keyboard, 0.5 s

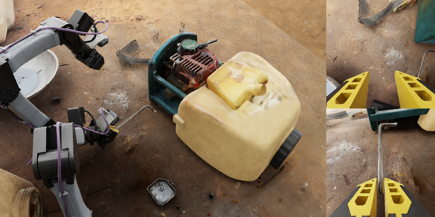R -194 950 598, 59 61 53, 67 1 -75, 10. L -268 788 812, 25 91 32, 78 0 -63, 47. Camera 986, 0 80 60, 100 0 0

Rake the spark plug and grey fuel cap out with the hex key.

R> f1 x10
